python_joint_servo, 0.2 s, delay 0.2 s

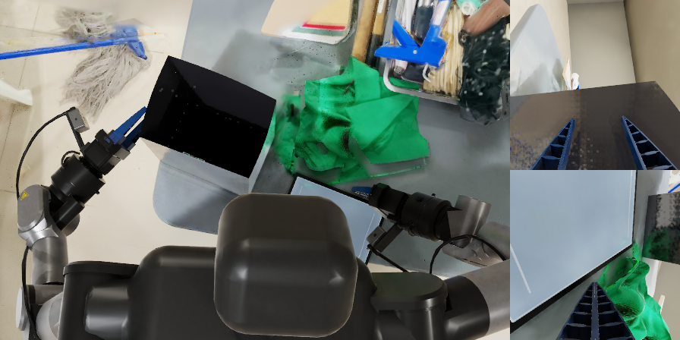R joints -32 -71 91 -85 154 25 15, 264 -223 21, 33 66 -67, 28 61 74, 0. L joints 1 26 4 -62 -38 -69 -51, 376 242 173, 75 -66 6, -6 2 100, 59. Camera 47 0 1446, 17 1 -98, 4 -100 0
right.servo_j([-0.555, -1.243, 1.590, -1.479, 2.681, 0.442, 0.263])
right.gripper.move(0.000)
left.servo_j([0.021, 0.452, 0.078, -1.077, -0.665, -1.199, -0.894])
left.gripper.move(0.059)

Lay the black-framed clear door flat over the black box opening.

right.servo_j([-0.354, -1.273, 1.407, -1.547, 2.545, 0.500, 0.102])
right.gripper.move(0.034)
left.gripper.move(0.061)
